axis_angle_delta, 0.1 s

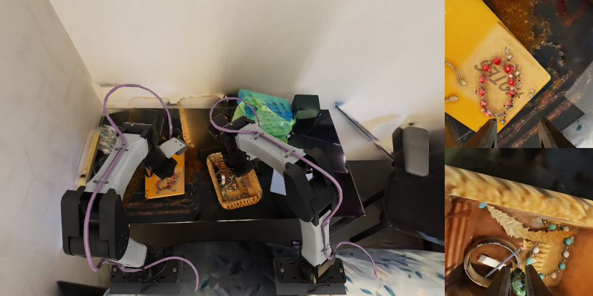R 305 -36 89, 3 -11 -99, -87 -50 3, 10. L 282 199 127, 8 -15 -98, -63 -78 7, 29. Camera -89 30 893, 52 -1 -86, 0 -100 1

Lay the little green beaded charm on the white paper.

right position: -0.5 -0.3 2.4; rotation: 0.62 -0.45 0.64 0.7; gripper: 0.0
left position: 0.0 0.0 0.0; gripper: 2.8
